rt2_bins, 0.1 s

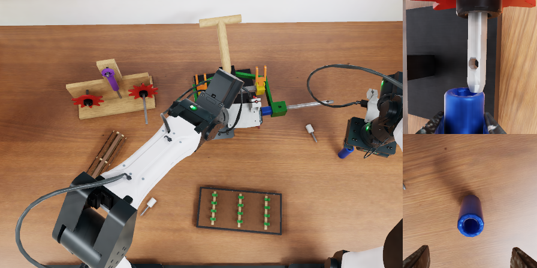R 309 -326 102, 14 -3 -99, -26 -97 -1, 51. L 379 -5 131, 47 -27 -84, -88 -12 -45, 22. Camera 25 41 881, 37 2 -93, 0 -100 -2

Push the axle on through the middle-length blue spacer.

0 128 128 128 128 128 128 114 129 123 128 128 127 129 223
